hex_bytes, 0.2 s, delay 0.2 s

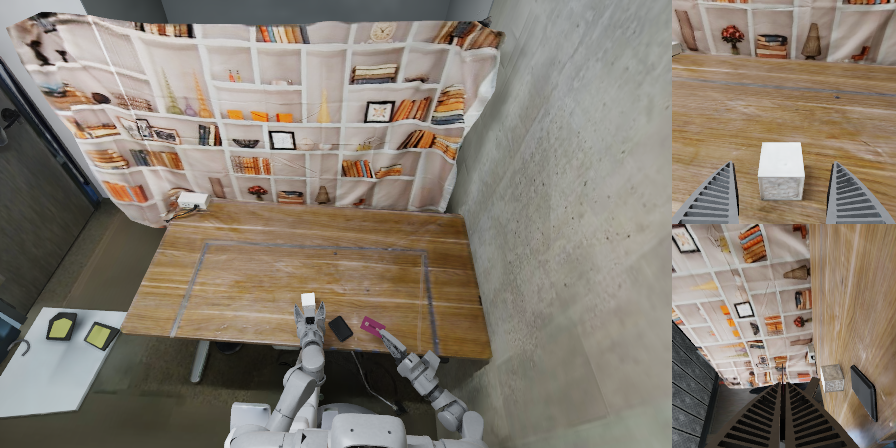R 199 1241 486, -64 -7 76, -15 99 -4, 1. L -78 1287 614, -10 50 86, 99 0 12, 94. Camera 1366, 2 78 63, 100 -2 0

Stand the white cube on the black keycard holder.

800800800800800800FFF7737F38F9800800800341
